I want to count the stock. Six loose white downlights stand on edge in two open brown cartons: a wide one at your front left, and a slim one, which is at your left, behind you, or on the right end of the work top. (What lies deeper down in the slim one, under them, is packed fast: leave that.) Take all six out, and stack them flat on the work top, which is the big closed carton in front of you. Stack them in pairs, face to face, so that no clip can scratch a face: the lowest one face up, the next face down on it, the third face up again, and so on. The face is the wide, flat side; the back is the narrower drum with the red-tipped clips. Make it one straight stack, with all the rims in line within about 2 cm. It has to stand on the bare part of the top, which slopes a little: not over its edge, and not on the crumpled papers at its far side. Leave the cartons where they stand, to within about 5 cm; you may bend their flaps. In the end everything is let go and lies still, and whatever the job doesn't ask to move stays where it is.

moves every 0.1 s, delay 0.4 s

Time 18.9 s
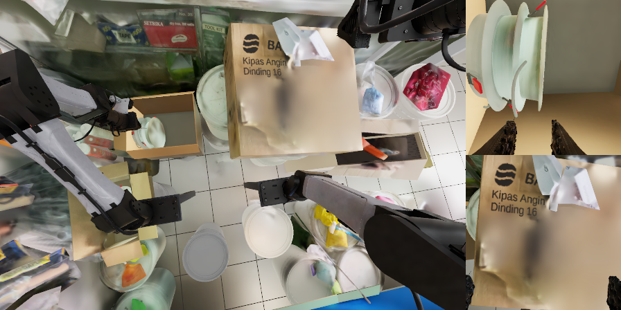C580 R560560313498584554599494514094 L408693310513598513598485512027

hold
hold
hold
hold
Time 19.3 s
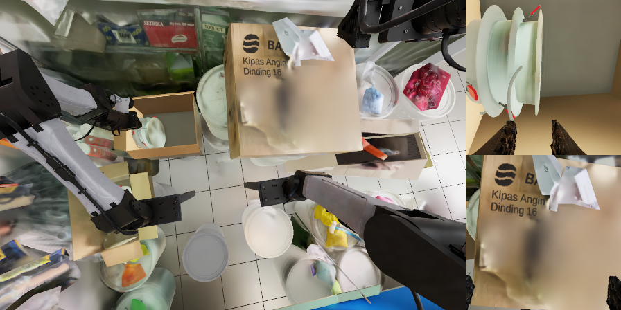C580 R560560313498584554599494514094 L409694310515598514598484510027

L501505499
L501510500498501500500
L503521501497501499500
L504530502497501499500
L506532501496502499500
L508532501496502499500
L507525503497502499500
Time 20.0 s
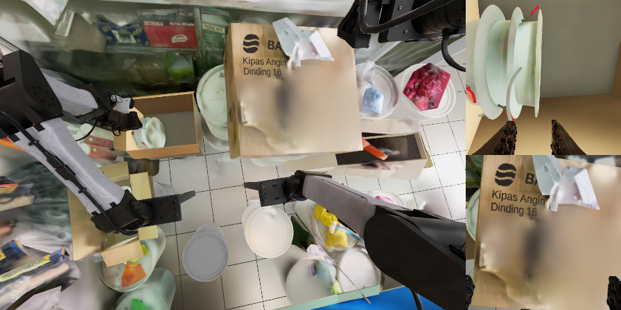C580 R560560313498584554599494514094 L408698311516598513598483510027

L505520502
L505517500498501500500
L506517499498501500500
L506516499498502500500
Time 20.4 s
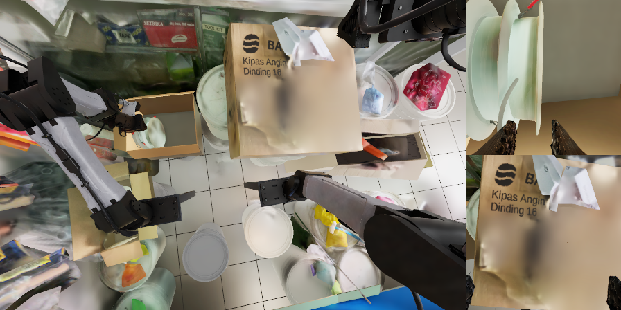C580 R560560313498584554599494514094 L410708312517598509598482509027

L505515500
L503509500
L502505499
L502501499
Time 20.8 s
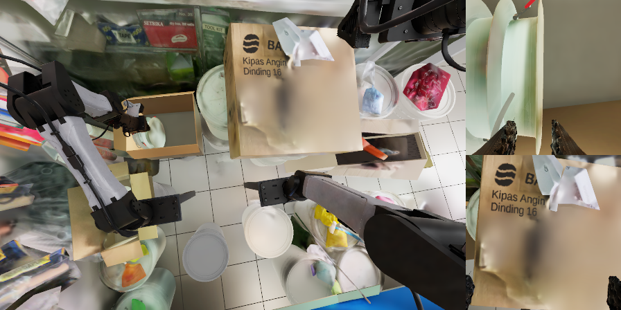C580 R560560313498584554599494514094 L411713312518598507598481508027

L502501499
L502501500
L502501499
hold
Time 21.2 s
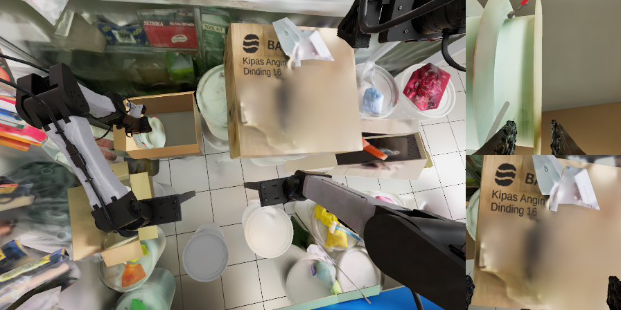C580 R560560313498584554599494514094 L411714312518598507598481508027

hold
hold
hold
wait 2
L500501498
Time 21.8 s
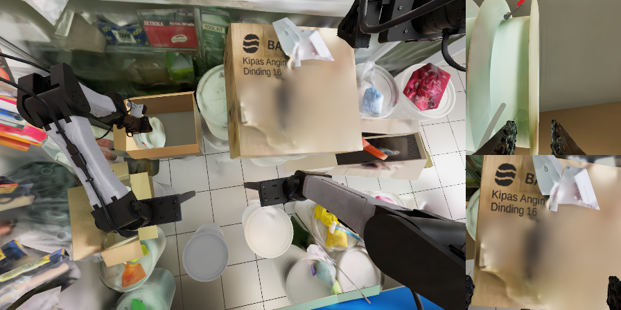C580 R560560313498584554599494514094 L412714313518598507598481507027

L500501498
L500501498499500500473
L500501498499500500473
L501501498499500500490
hold
L500495496498500500500
L500490494497500499500
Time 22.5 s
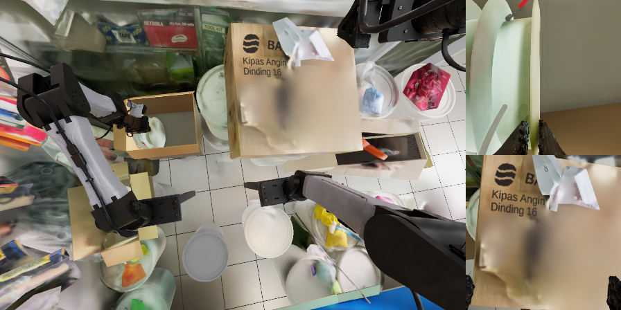C580 R560560313498584554599494514094 L412714313519598507598481507003

L499473491496500498498
L498455489495500498498
L498431490495500497498
L494411502498500497498
L496399517506496493498
L502398526514491488498
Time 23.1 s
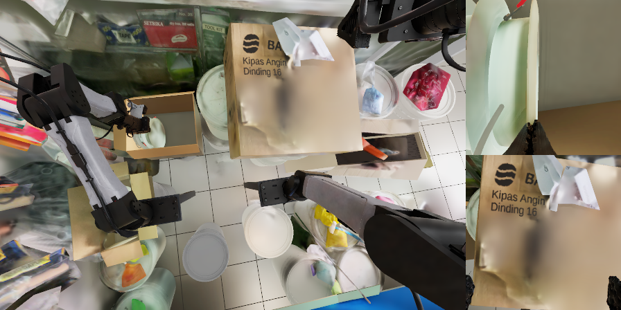C580 R560560313498584554599494514094 L414711308519598503598480508003

L518403532523485476498
L532407537529480465498
L546410537532480455498
L552408540535481449498
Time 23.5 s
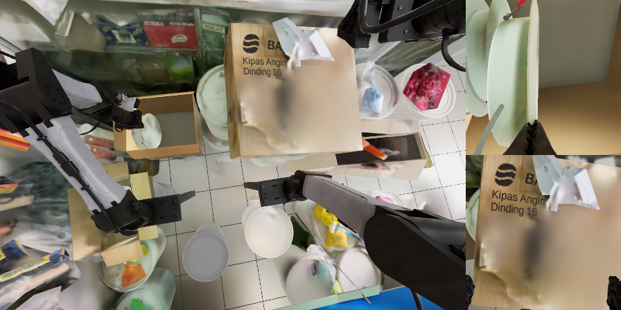C580 R560560313498584554599494514094 L411689313520598508598480507003

L554401539534486447498
L554394537533491446498
L552388531529498449498
L554386523526504451498
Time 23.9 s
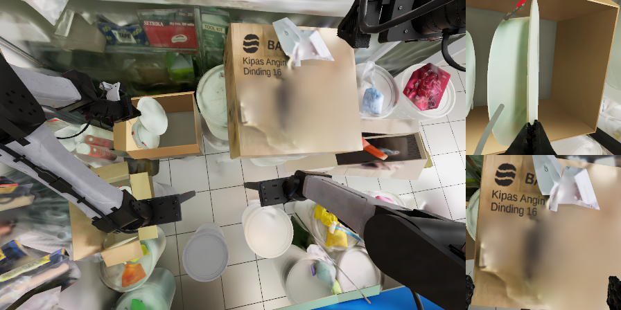C580 R560560313498584554599494514094 L425668319549579537579442518003

L557387517520511457498
L559388510516516461498
L560392508514519469498
L561395506512520476498
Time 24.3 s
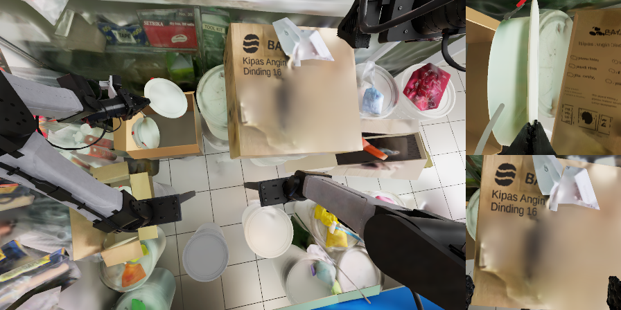C580 R560560313498584554599494514094 L440648324571544554545412513003

L568404504514522483498
L574410503517523487498
L580424498519523489498
L582434495522522491498
